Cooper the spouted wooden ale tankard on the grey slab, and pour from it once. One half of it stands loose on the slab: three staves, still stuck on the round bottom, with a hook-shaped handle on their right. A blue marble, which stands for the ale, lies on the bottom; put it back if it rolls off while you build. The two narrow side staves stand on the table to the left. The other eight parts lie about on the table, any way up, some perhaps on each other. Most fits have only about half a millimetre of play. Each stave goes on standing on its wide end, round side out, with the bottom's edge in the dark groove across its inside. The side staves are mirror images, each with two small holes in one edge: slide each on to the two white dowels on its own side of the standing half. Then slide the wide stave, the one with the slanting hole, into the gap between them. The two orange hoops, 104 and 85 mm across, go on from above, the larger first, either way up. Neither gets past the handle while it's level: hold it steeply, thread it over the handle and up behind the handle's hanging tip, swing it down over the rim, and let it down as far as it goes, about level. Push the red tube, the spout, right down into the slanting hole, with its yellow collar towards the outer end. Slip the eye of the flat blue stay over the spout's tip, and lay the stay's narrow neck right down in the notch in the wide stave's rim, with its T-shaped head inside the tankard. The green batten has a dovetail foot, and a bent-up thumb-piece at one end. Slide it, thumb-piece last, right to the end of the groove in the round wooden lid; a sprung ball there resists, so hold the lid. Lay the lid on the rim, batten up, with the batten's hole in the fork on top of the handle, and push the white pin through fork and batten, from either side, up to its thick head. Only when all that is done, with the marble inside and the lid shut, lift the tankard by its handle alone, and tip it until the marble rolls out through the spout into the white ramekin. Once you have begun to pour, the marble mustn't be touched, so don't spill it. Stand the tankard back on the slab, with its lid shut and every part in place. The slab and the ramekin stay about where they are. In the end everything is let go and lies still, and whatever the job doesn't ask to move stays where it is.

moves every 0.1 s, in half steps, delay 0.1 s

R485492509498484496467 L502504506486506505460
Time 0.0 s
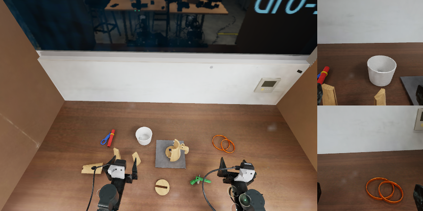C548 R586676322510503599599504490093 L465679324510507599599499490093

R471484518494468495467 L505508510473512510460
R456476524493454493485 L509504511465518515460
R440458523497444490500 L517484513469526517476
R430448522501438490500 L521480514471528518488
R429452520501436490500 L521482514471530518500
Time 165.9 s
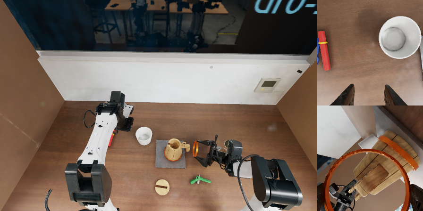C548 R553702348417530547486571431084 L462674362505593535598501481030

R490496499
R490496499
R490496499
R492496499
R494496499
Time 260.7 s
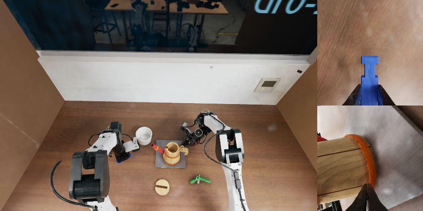C548 R536716356425555465546583532000 L461716339517598506544498410015

L590490452513540483490
L590492450511540483490
L587494455511538483490
L579492459511534483490
L569490466509528483490
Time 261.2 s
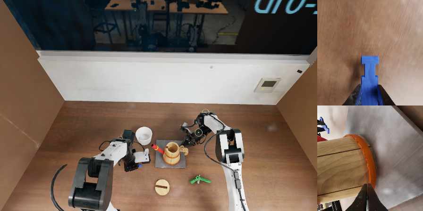C548 R536716356425555465546583532000 L475720329518598502522498402015

L558494475509522483490
L549498482509516483490
L543498484507514483490
L539496487507512483490
L539494489507512483490
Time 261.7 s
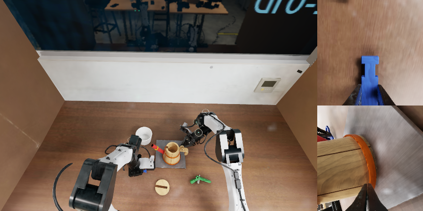C548 R536716356425555465546583532000 L480723324519598502513499401015

L535492489505510484490
L532494493505510484490
L530498496505508484490
L530504494503508484490
L527504492501506486490
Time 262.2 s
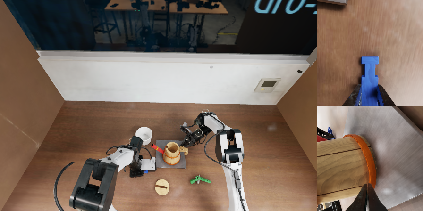C548 R536716356425555465546583532000 L482724324520598503510501401015

L525502490501506486490
L523502488499506488490
L523502488499506488490
L523502488499506488490
L523502488499506488490
L521502486499506490490
